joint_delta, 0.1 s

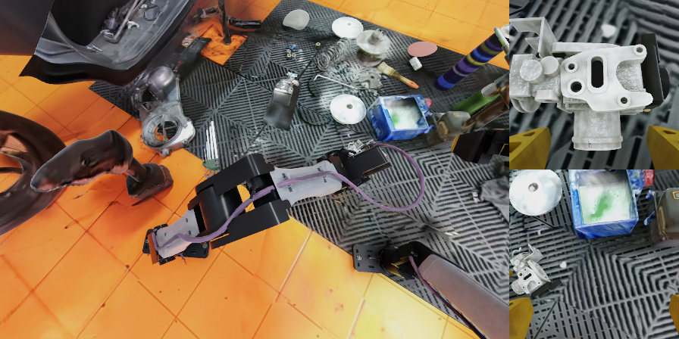R joints -28 65 65 -57 -18 -25, 269 -399 236, 60 3 -80, 3 -100 -1, 93. L joints -65 136 99 -11 -9 -9, 274 -222 34, 42 -53 -74, -79 -61 -1, 65. Camera 75 63 574, 30 5 -95, 7 -100 -3

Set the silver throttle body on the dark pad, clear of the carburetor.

R500500500500500500501 L502517489563498502499
